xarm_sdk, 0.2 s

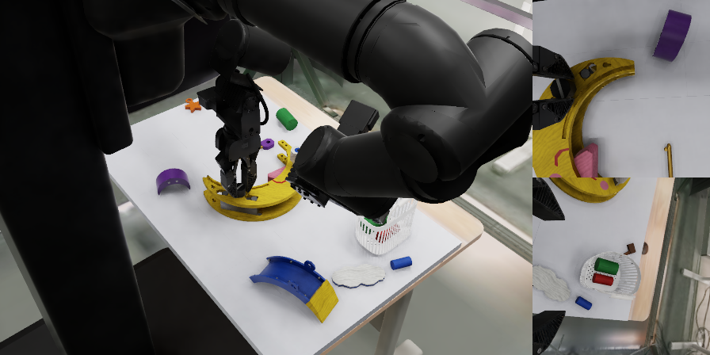R 242 -263 176, 55 15 -82, 26 -97 -1, 108. L 161 -7 73, -1 1 -100, 100 -6 -1, 28. Camera -320 -720 898, 45 58 -68, 79 -61 0
right.set_servo_cartesian([242.1, -262.5, 175.7, -179.6, -35.0, 14.9])
right.set_gripper_position(850)
left.set_servo_cartesian([161.4, -7.0, 73.3, -179.5, -0.3, 86.6])
left.set_gripper_position(218)

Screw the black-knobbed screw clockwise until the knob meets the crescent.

right.set_servo_cartesian([242.3, -262.5, 175.7, -179.6, -34.9, 14.9])
left.set_servo_cartesian([162.9, -8.2, 71.3, -179.9, -0.1, 66.4])
left.set_gripper_position(0)
